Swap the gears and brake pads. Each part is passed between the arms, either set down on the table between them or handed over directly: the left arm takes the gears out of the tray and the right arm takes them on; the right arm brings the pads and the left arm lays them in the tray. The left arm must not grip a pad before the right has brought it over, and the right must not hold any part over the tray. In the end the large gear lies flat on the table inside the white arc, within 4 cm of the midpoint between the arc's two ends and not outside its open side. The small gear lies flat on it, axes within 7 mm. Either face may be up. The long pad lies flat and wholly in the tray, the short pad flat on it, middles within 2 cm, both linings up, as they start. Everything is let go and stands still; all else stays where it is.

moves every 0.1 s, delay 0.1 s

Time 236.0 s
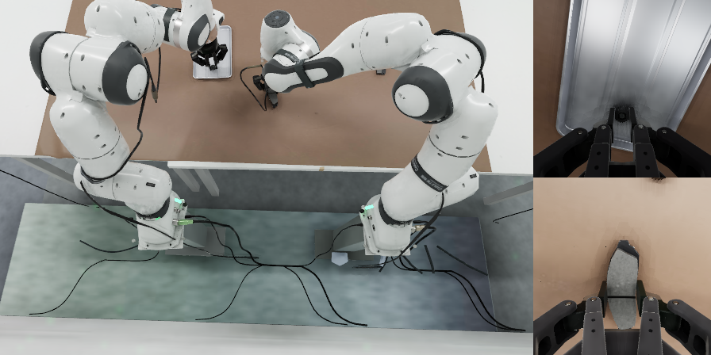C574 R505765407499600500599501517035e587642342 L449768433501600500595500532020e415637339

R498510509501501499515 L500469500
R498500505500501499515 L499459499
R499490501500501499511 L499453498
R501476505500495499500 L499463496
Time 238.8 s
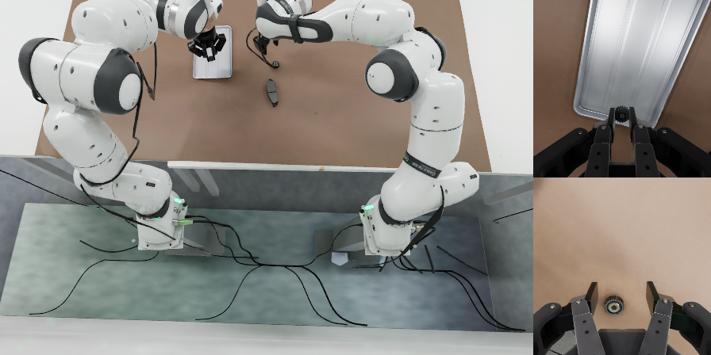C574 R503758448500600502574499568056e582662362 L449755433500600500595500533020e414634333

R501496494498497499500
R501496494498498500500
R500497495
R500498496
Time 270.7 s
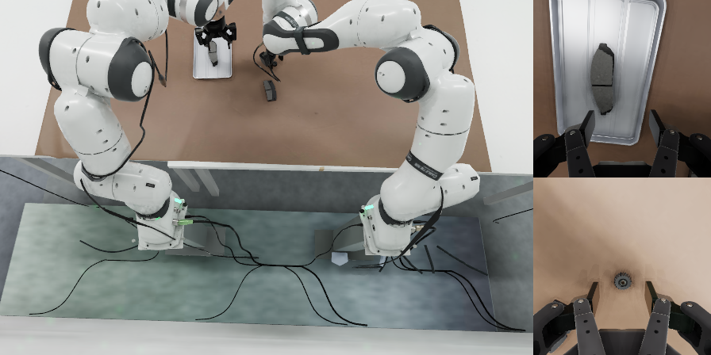C574 R508766438501600499572500570054e586657359 L456755444500600500598500518068e417640343

R497507506502503501500
R497507506502503501500
R497507506502503501500
R497506505
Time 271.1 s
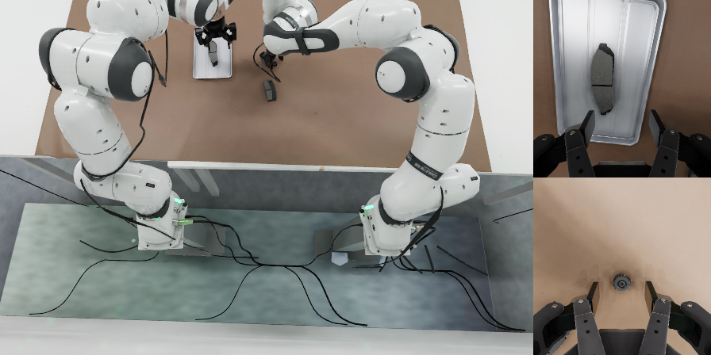C574 R508767438501600500572500569054e586657360 L456755444500600500598500518068e417640343

R497505503
R497503502
R497501500
R498499500
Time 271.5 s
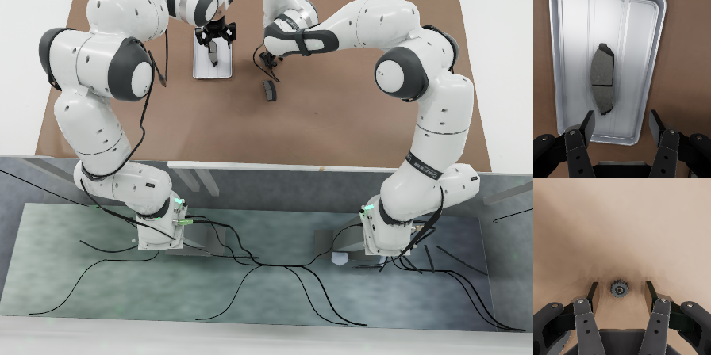C574 R508768439500600500573500568054e586658360 L456755444500600500598500518068e417640343

R499498501
R500498501
R500498502
R500498502
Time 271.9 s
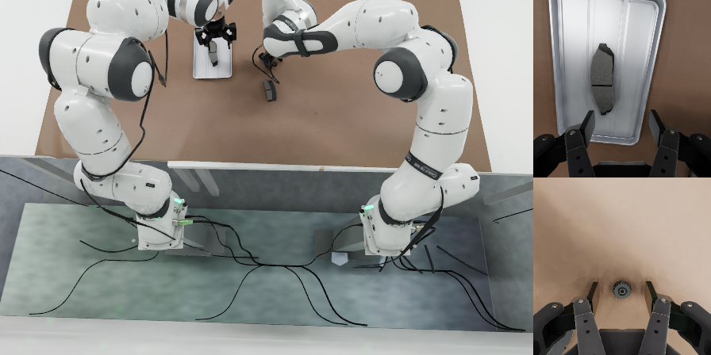C574 R508769439500600500573500568054e586658360 L456755444500600500598500518068e417640343

R500498501
hold
hold
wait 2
R501500499499500500460
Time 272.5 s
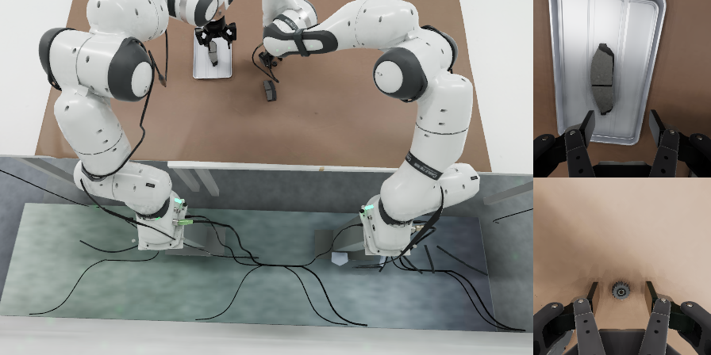C574 R508768439500600501573499568054e586658360 L456755444500600500598500518068e417640343

R501500500499500500460
R501500499499500500460
R501500499499500500463
R500500499499500500479
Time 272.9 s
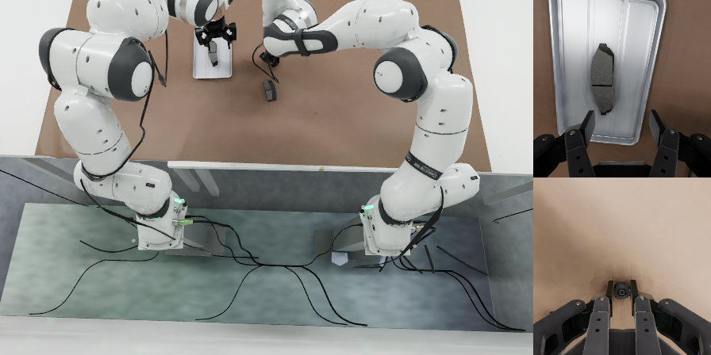C574 R508768439500600501574499568020e586658360 L456755444500600500598500518068e417640343

R500500499499500500480
R500500499499500500480
R500500499499500500480
hold
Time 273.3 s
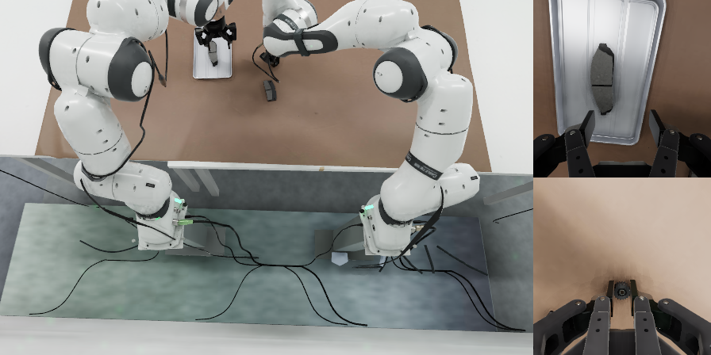C574 R508768439501600500574499568020e586658360 L456755444500600500598500518068e417640343

hold
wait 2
R499487499500499501490
R500474500
R512467501500497501490 L512501492
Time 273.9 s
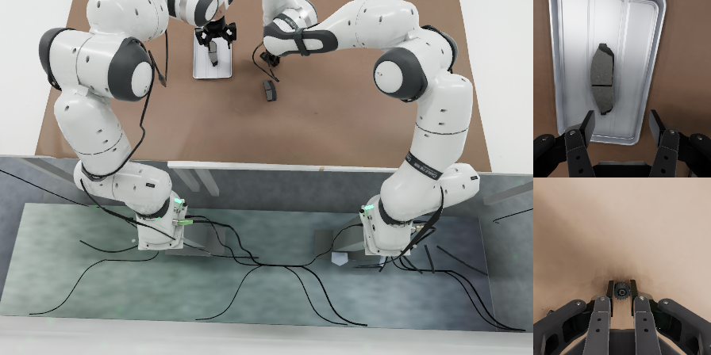C574 R508767440501600501574499568020e586657360 L456755444500600500598500518068e417640343

R526464501499495501490 L525501484500499500500
R537464500499494501490 L536502476
R534473497499495501490 L532502477500497500500
R539483494498495501490 L532501475501496500500
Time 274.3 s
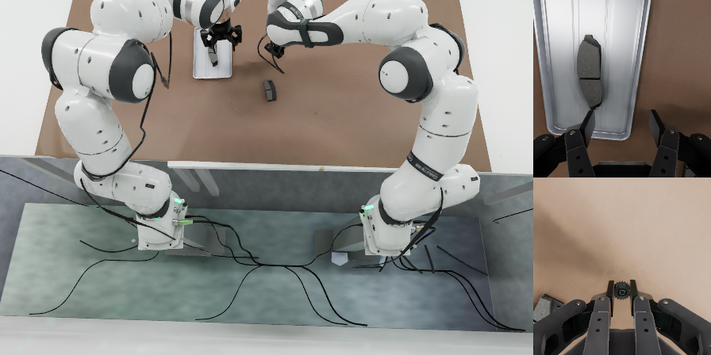C574 R515757444501600502570498571020e589654358 L464756440500600499599500516068e418640343

R543491492498495501490 L532500474501495500500
R548495492498494501490 L535499471502495500500
R541495492499495502490 L529498475502495500500
R541495493500495502490 L529498474502495501500
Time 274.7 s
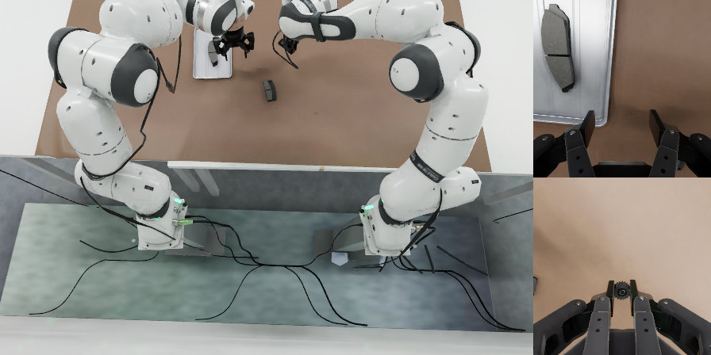C574 R527756446502600500567499575020e594651356 L475757434501600498599500517068e421640342

R542495494500495503490 L529498473502495501500
R545496495500495503490 L532498470502496501500
R538496494501496503490 L525498475503496501500
R539496495501496502490 L526500474503496501500
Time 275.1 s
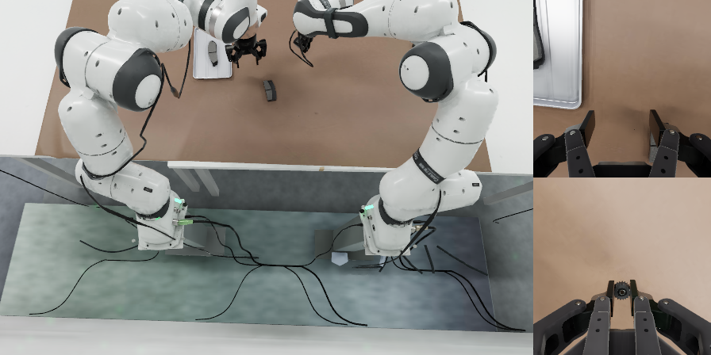C574 R539756447502600499563499578020e598648354 L485758427501600497598500519068e423639340

R541496495501495502490 L527501474503496501500
R545496496501494502490 L530503472503496501500
R538496495501495503490 L525502477503496502500
R540497496501496503490 L520503481503496502500
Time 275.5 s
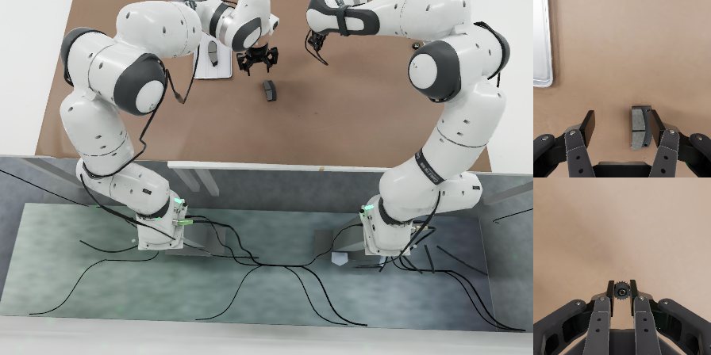C574 R551756449502600499559500581020e603646352 L495759419502600497598499520068e426639339

R541497496501496502490 L516504485503497502500
R546497497501495502490 L515506487504497502500
R538497496502496502490 L511506491504497502500
R540496497502496502490 L506505495504497502500
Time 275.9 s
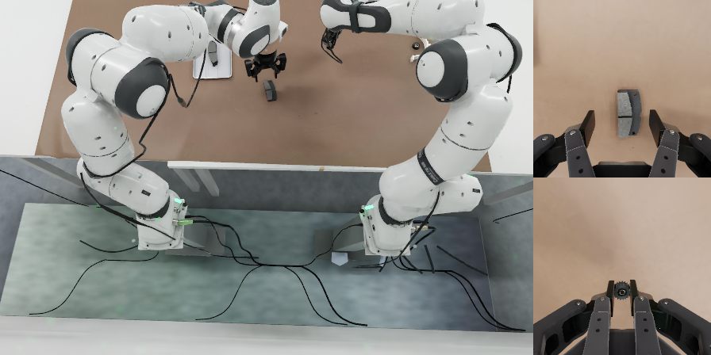C574 R563756451502600499555500584020e606644351 L501759415502600497598499522068e427639338

R542496497502495502490 L502505499503498502500
R546496497502495502490 L499504501503498502500
R539496496502496502490 L498504502503498502500
R540497497502496502490 L498504502503498502500
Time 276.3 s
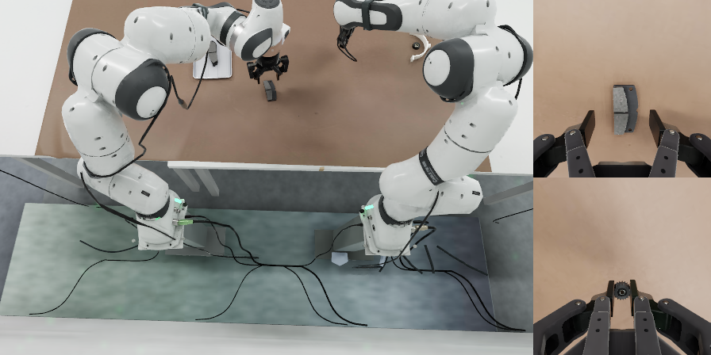C574 R575756452501600499550500586020e610643350 L502759414502600497598499522068e428639338

R541497497502496502490 L498504502503498502500
R545497498502495502490 L499504501503498501500
R538497497502496502490 L500503499
R539497497502496502490
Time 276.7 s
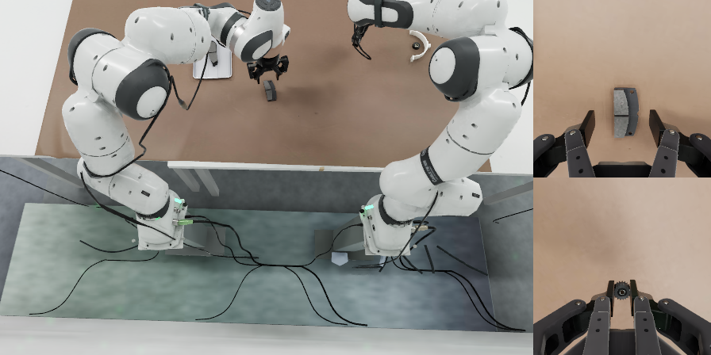C574 R588756454501600499546500589020e613643349 L501760414500600500597500523068e428639338

R540497497502496502490
R544496498502495501490 L498498501
R537496497502496501490 L498498501
R538496498502496502490 L498498501
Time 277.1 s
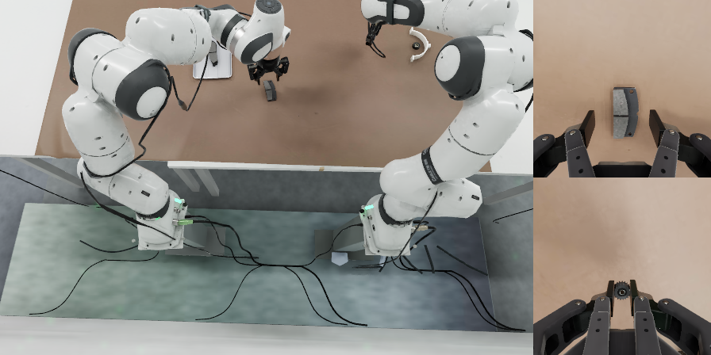C574 R600756456501600499542501591020e616643348 L502761414500600500597500524068e428639338

R539496500502495502490 L498498501
R544496502502495502490 L499498500
R536495502502496502490 L499498500
R536495503502496502490 L500498499
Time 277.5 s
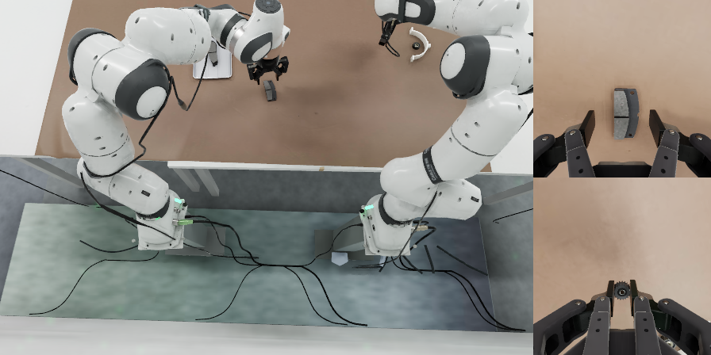C574 R611756456502600499538501593020e619643348 L501761414500600500597500524068e428639338

R537496504502496502490 L500498499
R541497506502495502490 L500498499
R534499505501496503490 L499498500
R536501506501496503490 L499498500
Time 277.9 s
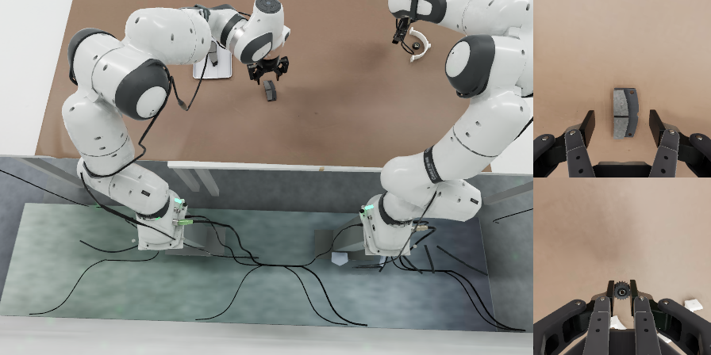C574 R625754457503600500533499595020e622643348 L501761414501600500597499524068e428639338

R537502508501496503490 L499498500
R542503509500495503490 L499498500
R534503508500496503490
R532507507500496503490
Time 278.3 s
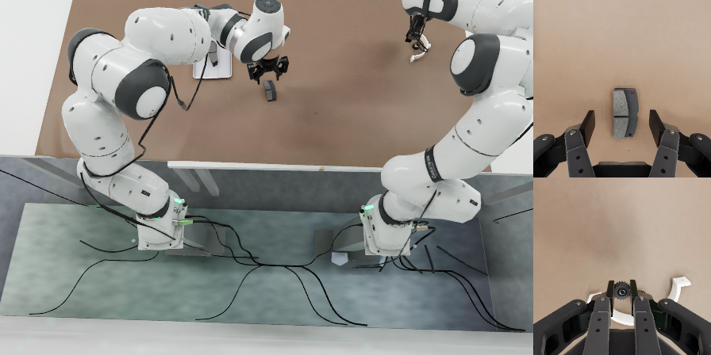C574 R637754459502600500528499596020e626644349 L501760414501600500597499524068e428639338

R527509506500496503490
R525510505500496503490
R523510505500497502490
R518508504500498502490
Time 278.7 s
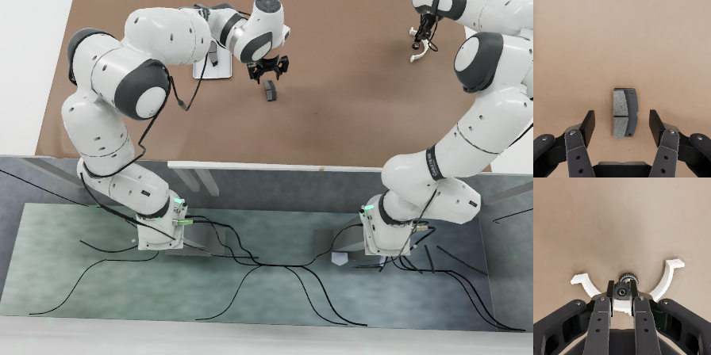C574 R645757461501600500525500597020e629647351 L501760415501600500597499524068e428639338

R511509503
R506510502
R503511501
R503511501
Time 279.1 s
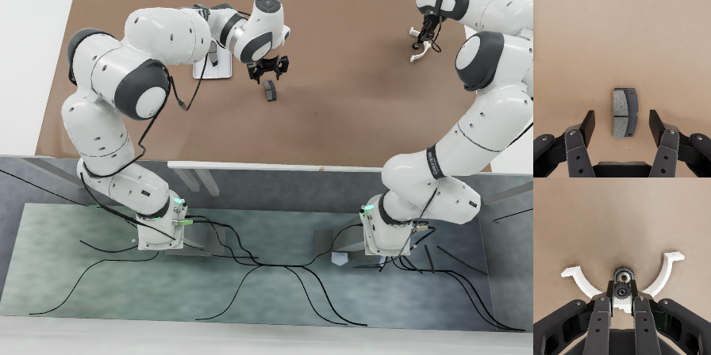C574 R647759461501600499524500597020e631648352 L501760414501600500597499524068e428639338

R504510501
R504510502
R504510503
R504507503
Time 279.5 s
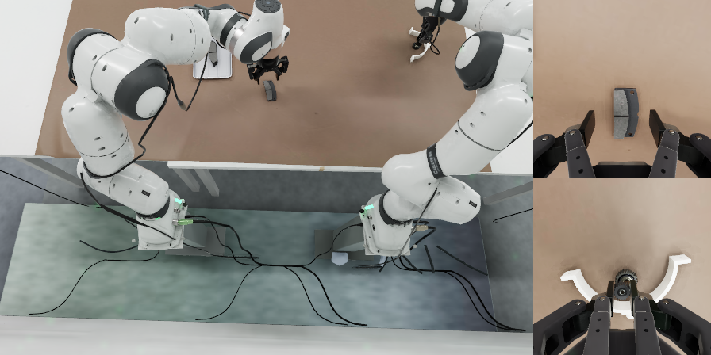C574 R646762461500600498524502597020e631649353 L501760414501600500597499524068e428639338

R505505503
R505503503
R505502503
R504502503
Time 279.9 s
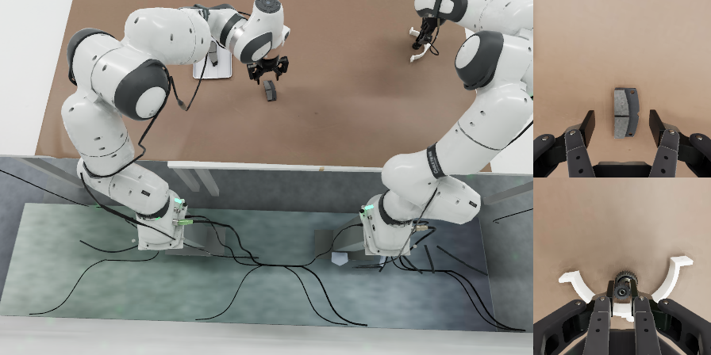C574 R646763461500600498524502597020e631650353 L501760414500600500597500524068e428639338

R504502503
R504502502
R503502500
R502502499
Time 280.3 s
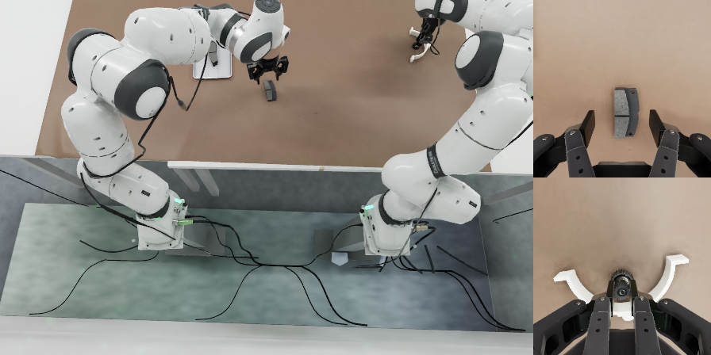C574 R647763462500600500524500597020e632650353 L501760414500600500597500524068e428639338

R501501498
hold
R499500498
R499500498
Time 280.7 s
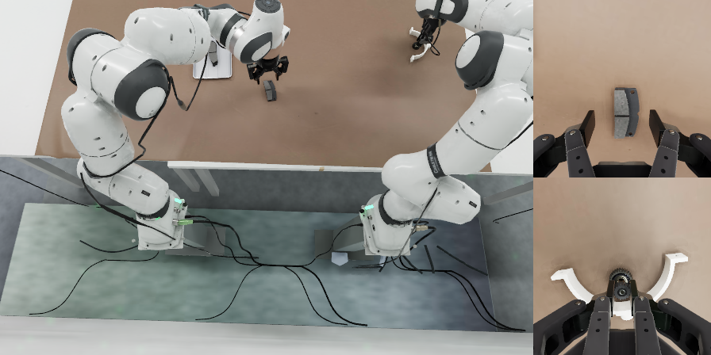C574 R648764462500600500524500597020e632650353 L501760414500600500597500524068e428639338

R499500498
hold
R499499499
R499498499
R500498499
R500500499 L506505492
R500502499 L511510484
R500502499 L512519484
R500502499 L511526489500500500500
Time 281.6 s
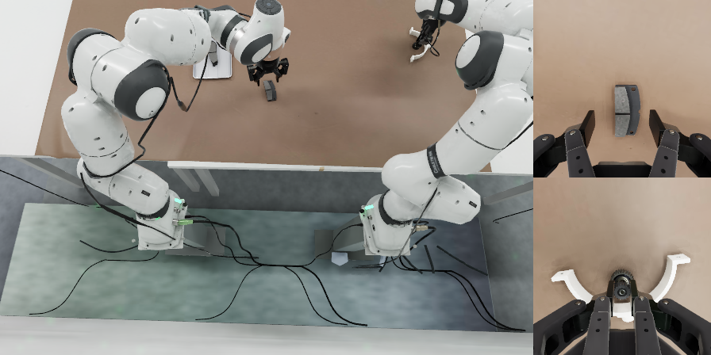C574 R648764461500600500524500597020e632650353 L502762411500600499598500522068e428639338

R500501500500500500515 L509525495
R500501500500500500515 L509524500
R500500500500500500515 L510519503
R500500500500500500509 L510515505501497499500
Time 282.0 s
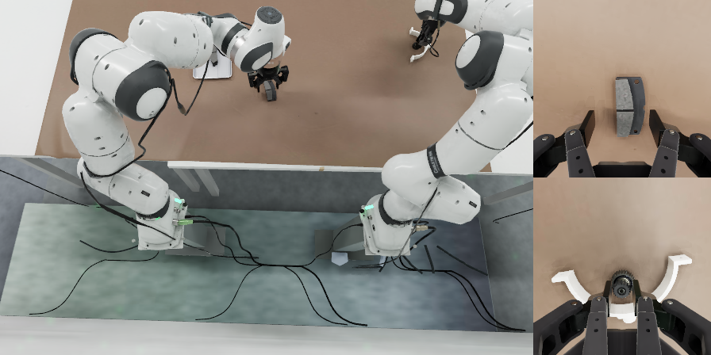C574 R648764461500600500524500597030e632650353 L501766409499600499598501521068e428640338

R500488500 L510512505502497499500
R500476500 L510510505502497499500
R503463499500500500505 L509509505501497500500
R506453497499500500505 L509509504501497500500
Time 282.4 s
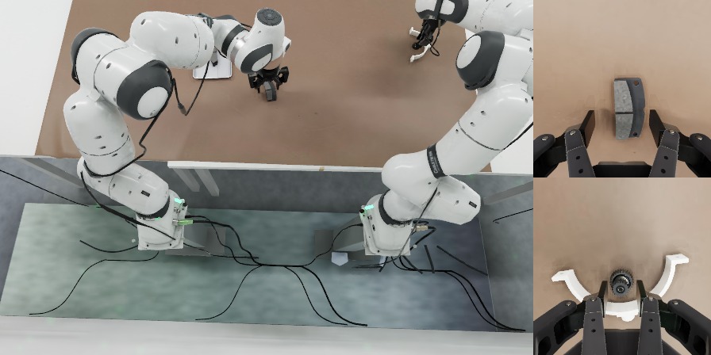C574 R648761462500600502524499597035e632649352 L502767409500600499598500521068e429640339

R513451494499500500517 L509509504501498500460
R517453492498500501513 L508507504501498500460
R523459491498500502524 L506504504500499500460
R525464491498500503513 L503500504500500500460
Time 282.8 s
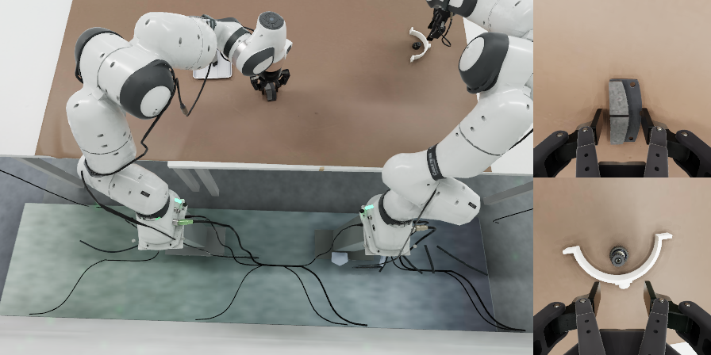C574 R653750461503600502523498597051e631646348 L503769409500600500597500523045e430641340

R525471491498500504513 L500500502500500500461
R523475492499500505500 L499499501500500500461
R512483494499501505500 L499487501500500500461
R502489497499501505500 L498474501
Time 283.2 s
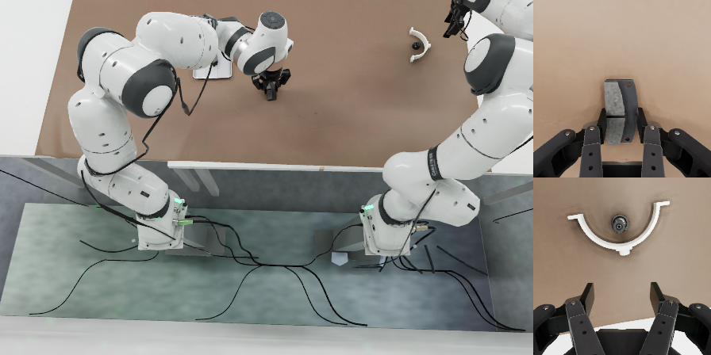C574 R664741458504600502523498597065e632644346 L504769410500600500597500523039e430641340

R494492498499501504500 L487467507
R491494499498500504500 L476462512
R491494499498500504500 L464460515
R491494499499500504500 L467466510
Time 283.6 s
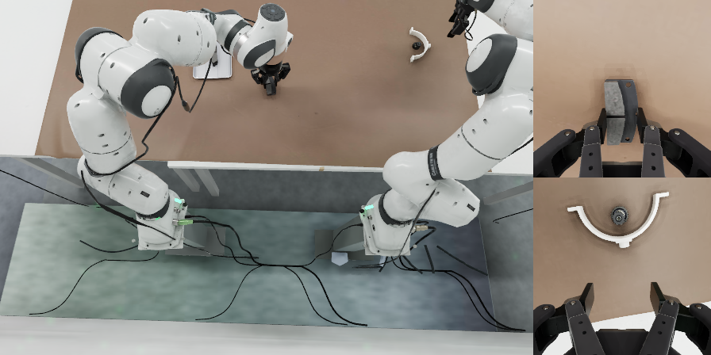C574 R665741458503600501523498597065e633644345 L501763415499600502597501525039e429641340

R492494501499500504500 L464473510498502499490
R495495501 L463480510498502498490
R498497500 L459485512497502498490
L466487508497502497490
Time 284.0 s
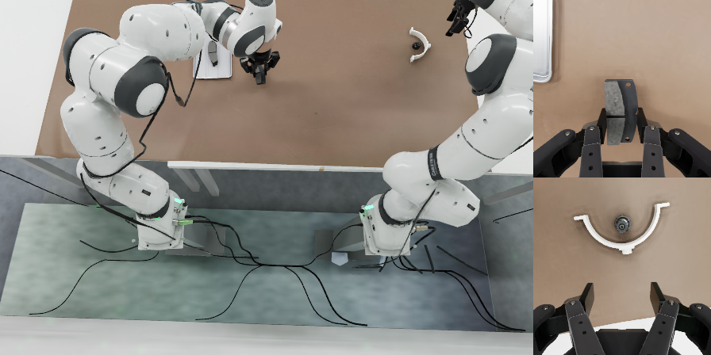C574 R662739458499600500523500597065e632644345 L491759423497600503597502525039e426639339

R502502500 L465487508497502497490
R502502499 L465487509497502497490
R501502500 L462487511497502497490
L469486507497502496490
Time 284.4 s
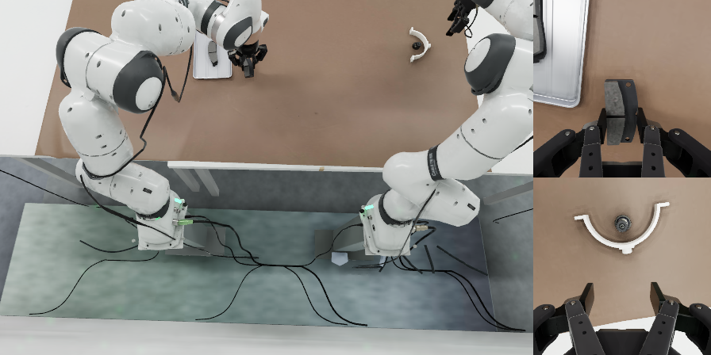C574 R663739458499600500523500597065e632644346 L481760429497600502597503525039e423639340

L469486509498502496490
L468486510498502496490
L465487513498502496490
L472487509498502496490
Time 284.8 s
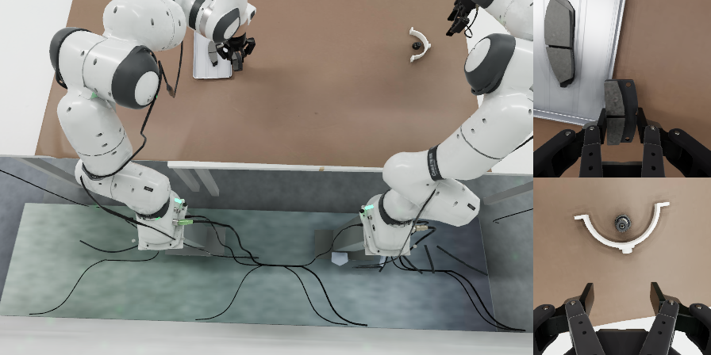C574 R663739458499600500523500597065e632644346 L471759435497600502597503525039e421639341

L471489511497502496490
L470490512497502496490
L467491516497502496490
L474493513497502495490
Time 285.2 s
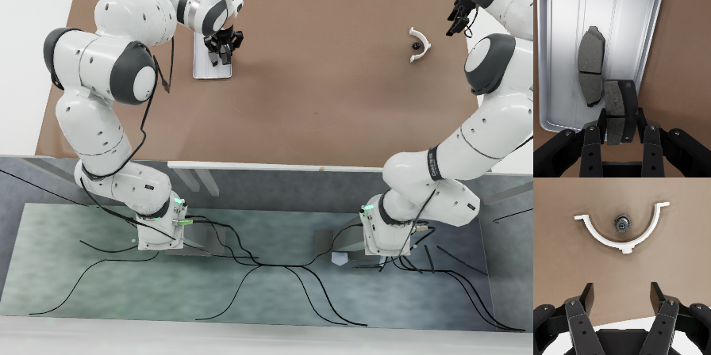C574 R663739458499600500523500597065e632644346 L458758442496600502597503524039e418640343

L477499513497502495490
L481503512497502495490
L484505511497502495490
L487504510498502495490
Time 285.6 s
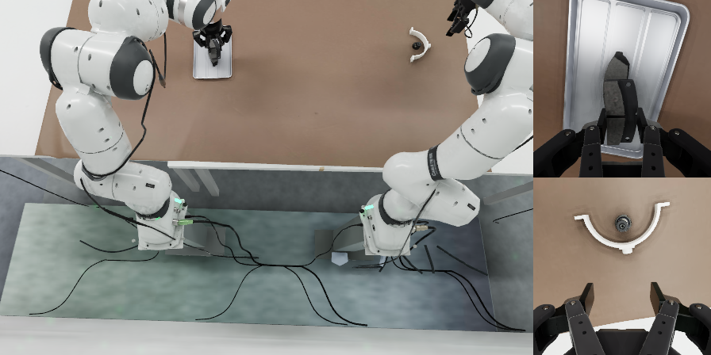C574 R663740458499600500523500597065e632644346 L450759447496600501597504525039e416641345

L490502508498502495490
L496503505499502495490
L501503502499502495490
L504504500499502495490
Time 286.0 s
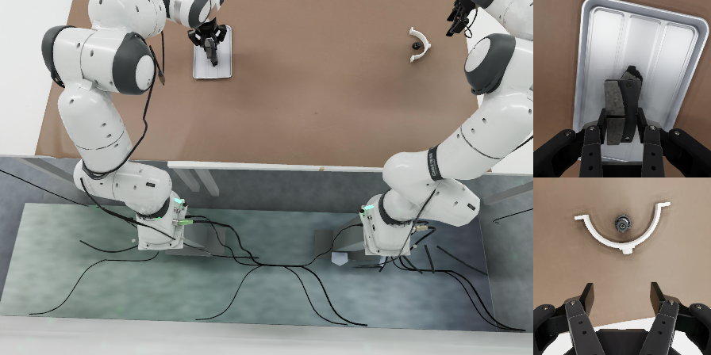C574 R663740458499600500523500597065e632644346 L446762449496600501597504525039e416642348

L505504499499502495490
L505503499500502495490
L505503500500502495490
L505502499500502495490
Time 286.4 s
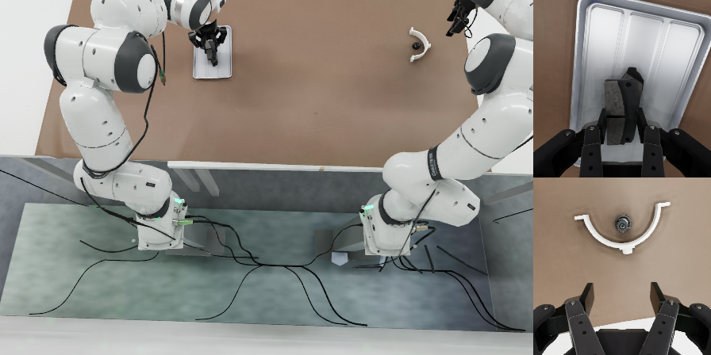C574 R663740458499600500523500597065e632644346 L446765450496600500597504525039e416643349

L504500498500502495490
L504498498500502495490
L504498498500502495490
L504498498500502495490
L504498498500502495490
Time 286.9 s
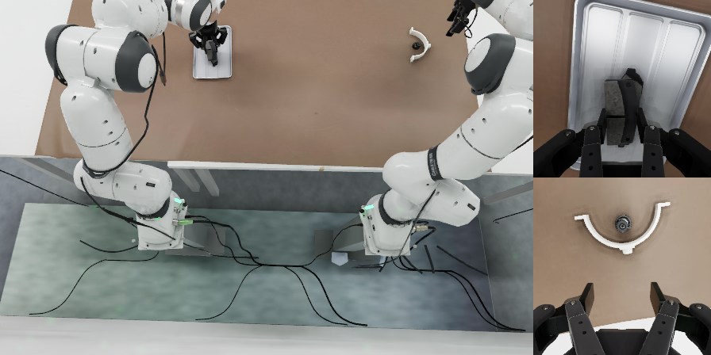C574 R663740458499600500523500597065e632644346 L446765450497600501597503524039e416644350

L503498497499502496490
L501498496499501497490
L501497496
L501497497
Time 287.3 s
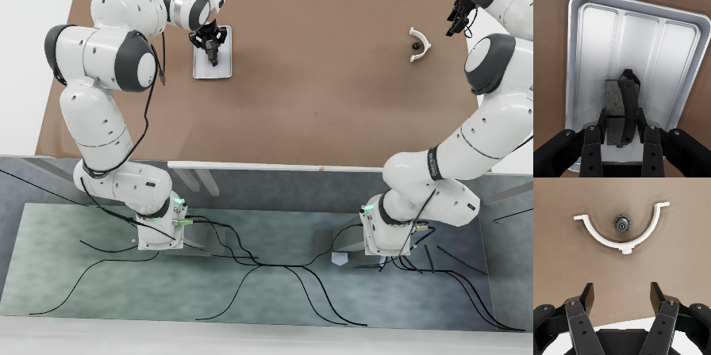C574 R663740458499600500523500597065e632644346 L447766450500600500597500523039e416644350

L501497497
L501497497
L500497497
L500497497
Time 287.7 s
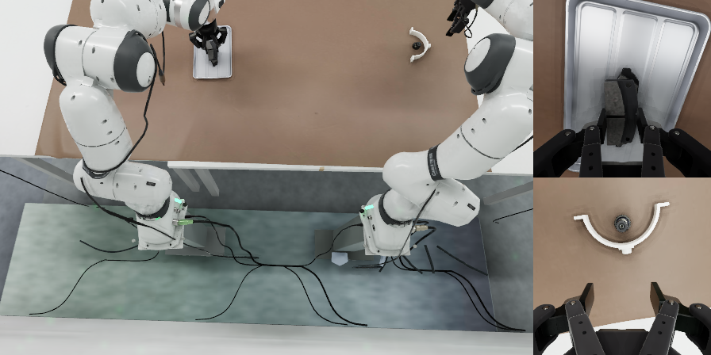C574 R663740458499600500523500597065e632644346 L447766450501600500597500523039e415644350

L499497497
L499497497
L499497498500500500515
L499498498500500500515
L499498499500500500515
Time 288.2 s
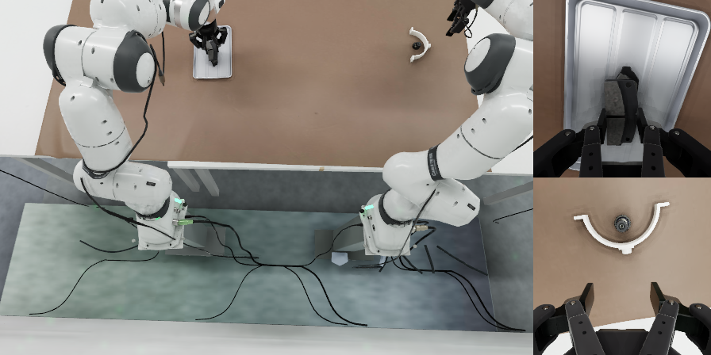C574 R663740458499600500523500597065e632644346 L447765449501600500597499523044e415643349

L499499499500500500510
hold
L499503499
L500503500
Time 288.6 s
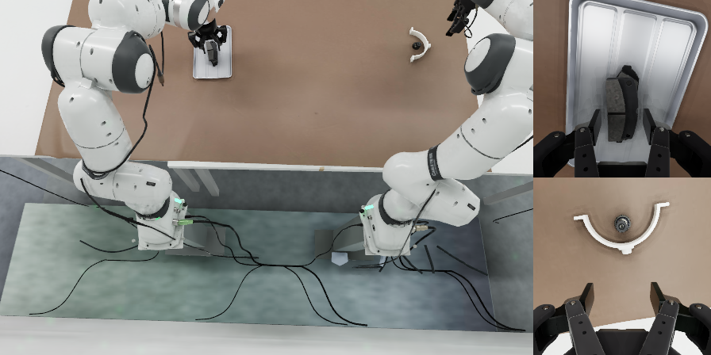C574 R663740458499600500523500597065e632644346 L447764449501600500597499523054e415643348

L500502501
L500502501
L501502502
L501502502
L501489502
L501477502
L492456498500500501505
L484437495500500501505
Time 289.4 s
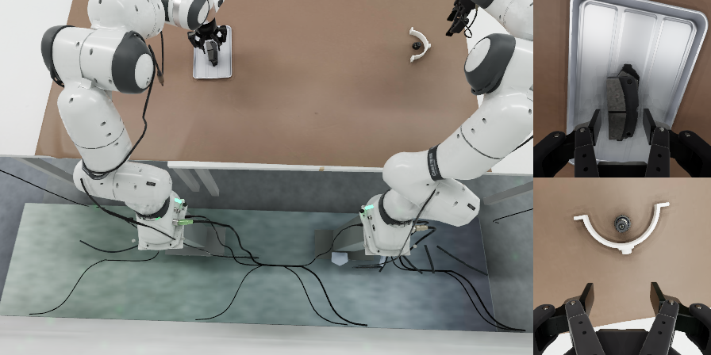C574 R663740458499600500523500597065e632644346 L447761449501600500597500523054e415641346

L467432488500500500510
L454435481500500500506
L459456482500500500505
L470476485
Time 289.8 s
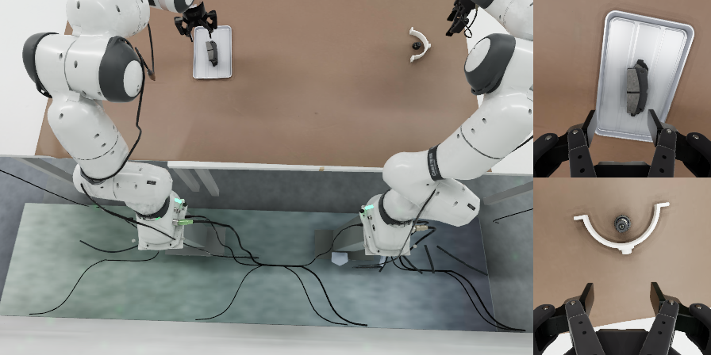C574 R663740458499600500523500597065e632644346 L436742447501600500598499522065e412637338

L484491488
L494500493
L498502496
L499501498
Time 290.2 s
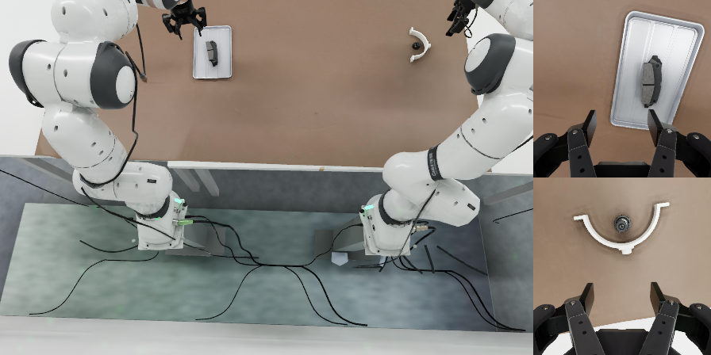C574 R663740458499600500523500597065e632644346 L433740444501600499598500522065e410634334

hold
hold
hold
hold
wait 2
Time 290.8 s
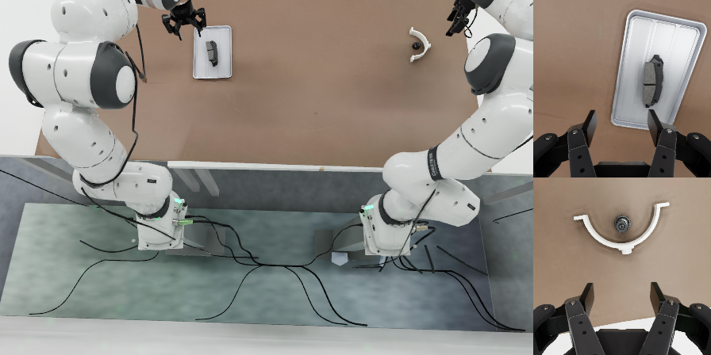C574 R663740458499600500523500597065e632644346 L432740444501600499597500522065e410634334

hold
hold
hold
hold
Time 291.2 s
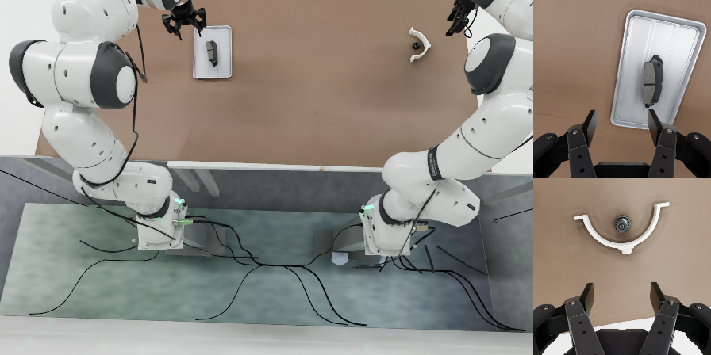C574 R663740458499600500523500597065e632644346 L433740444500600499598500522065e410634334

hold
hold
hold
hold
